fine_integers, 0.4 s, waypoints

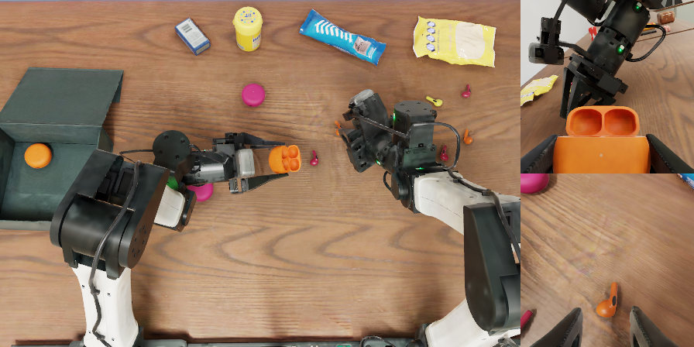R 414 -148 60, 66 40 -63, 54 -84 3, 29. L 325 -8 127, 10 -99 0, -96 -10 -25, 49. Camera 31 31 906, 33 -1 -94, -1 -100 1
41450,-14784,5999,-25473,-7623,-12177,2927,32524,-818,12688,11664,-13531,14605,4889

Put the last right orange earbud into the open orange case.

42197,-14747,4318,-25960,-6268,-12018,3000,32519,-817,12683,11676,-13524,14591,3776
